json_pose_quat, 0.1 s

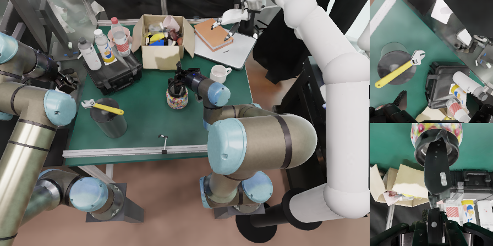R 512 -39 256, 75 46 -47, -53 85 -2, 20. L 371 368 422, 46 0 -89, 71 60 37, 88. Camera -159 -33 1054, 46 -2 -89, -5 -100 0
{"right": {"position": [0.512, -0.039, 0.256], "rotation": [0.496, -0.242, 0.824, 0.131], "gripper": 0.020}, "left": {"position": [0.371, 0.368, 0.422], "rotation": [0.212, 0.435, 0.869, 0.107], "gripper": 0.088}}

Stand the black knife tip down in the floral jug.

{"right": {"position": [0.510, -0.041, 0.247], "rotation": [0.502, -0.241, 0.820, 0.134], "gripper": 0.000}}
